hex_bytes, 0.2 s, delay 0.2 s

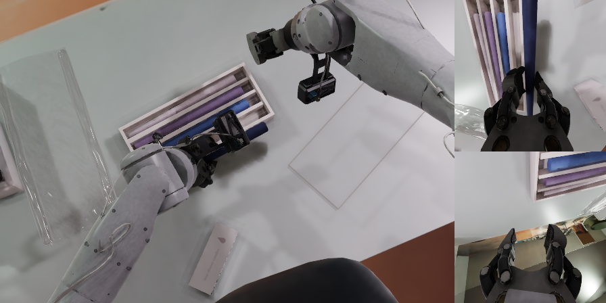R 74 1164 452, -42 89 19, -84 -29 -46, 61. L -37 1225 248, 31 89 34, 49 15 -86, 18. Camera 1288, 0 98 21, 100 0 0

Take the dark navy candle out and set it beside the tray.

7FF7F87FA7FF8098068097A988A85C7907C47EDFFF
